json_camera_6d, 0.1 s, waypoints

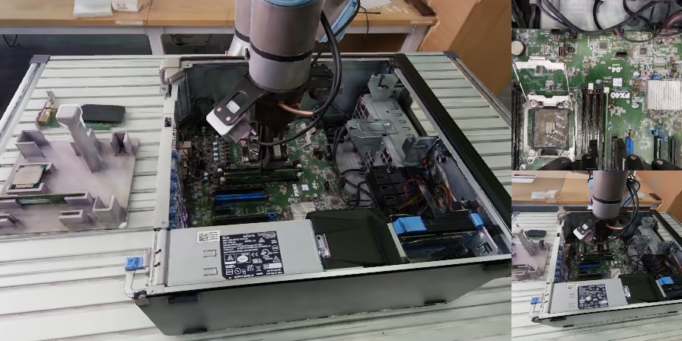R 17 -16 541, -7 63 77, 13 77 -62, 22. Camera 493, 7 -63 -78
{"arm": {"position": [0.017, -0.016, 0.541], "rotation": [0.989, -0.060, 0.132, 0.130, 0.775, -0.619], "gripper": 0.022}}

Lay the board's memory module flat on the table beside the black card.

{"arm": {"position": [0.017, -0.014, 0.546], "rotation": [0.989, -0.063, 0.132, 0.131, 0.777, -0.616], "gripper": 0.022}}
